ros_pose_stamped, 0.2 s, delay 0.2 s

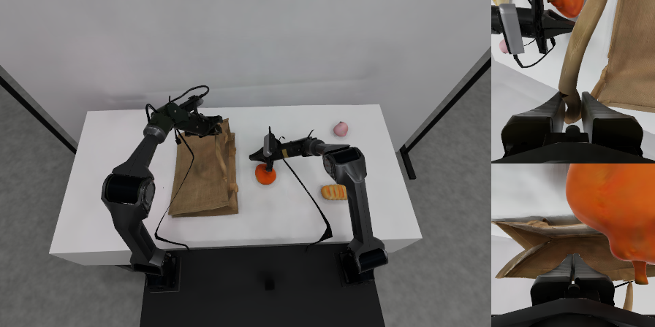R 418 7 85, 6 90 -44, -100 8 2, 0. L 421 132 274, 30 -52 -80, 0 84 -54, 16. Camera -144 33 1092, 47 0 -88, -2 -100 -1
right_pose: {position: {x: 0.4185, y: 0.0066, z: 0.0853}, orientation: {x: -0.571, y: 0.627, z: 0.366, w: 0.384}}
right_gripper: {position: 0.0000}
left_pose: {position: {x: 0.4205, y: 0.1320, z: 0.2740}, orientation: {x: -0.042, y: 0.948, z: -0.280, w: 0.148}}
left_gripper: {position: 0.0157}

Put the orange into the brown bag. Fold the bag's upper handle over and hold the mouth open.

right_pose: {position: {x: 0.4146, y: -0.0034, z: 0.0976}, orientation: {x: -0.513, y: 0.682, z: 0.320, w: 0.411}}
right_gripper: {position: 0.0160}
left_pose: {position: {x: 0.4203, y: 0.1320, z: 0.2800}, orientation: {x: -0.039, y: 0.948, z: -0.279, w: 0.150}}
left_gripper: {position: 0.0088}
